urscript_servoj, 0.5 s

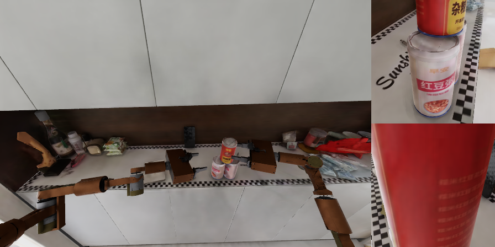R joints 115 -79 -70 -101 87 75 -53, 559 -223 191, 39 91 -13, 92 -39 0, 84. L joints 38 75 -25 -102 -11 22 -41, 535 -55 150, 32 -93 -20, -94 -33 1, 84. Base. Camera 114 4 618, 86 1 -52, 0 -100 -2
servoj([1.9985, -1.3807, -1.2243, -1.7691, 1.5259, 1.3038, -0.9186]) # right
rq_move(0) # right
servoj([0.6629, 1.3036, -0.4448, -1.7823, -0.1937, 0.3796, -0.7122]) # left
rq_move(1) # left
set_base([0.000, 0.000, 0.0000])

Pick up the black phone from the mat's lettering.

servoj([2.0674, -1.2819, -1.2170, -1.8918, 1.6808, 1.4655, -0.7444]) # right
rq_move(18) # right
set_base([0.000, 0.000, -0.0036])
